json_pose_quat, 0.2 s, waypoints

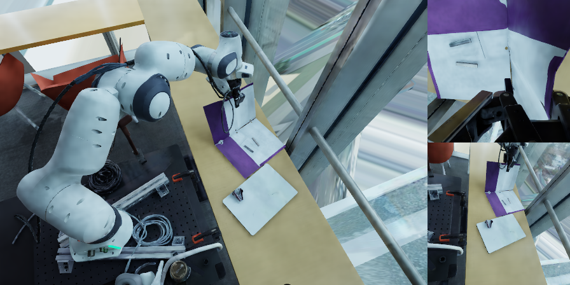R 634 386 202, 7 -15 -99, -25 95 -17, 34. Camera 290 -291 1107, 17 48 -86, 94 -33 0
{"arm": {"position": [0.634, 0.386, 0.202], "rotation": [0.026, -0.127, 0.988, -0.081], "gripper": 0.034}}

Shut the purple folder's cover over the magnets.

{"arm": {"position": [0.633, 0.327, 0.211], "rotation": [0.007, 0.011, 0.996, 0.084]}}
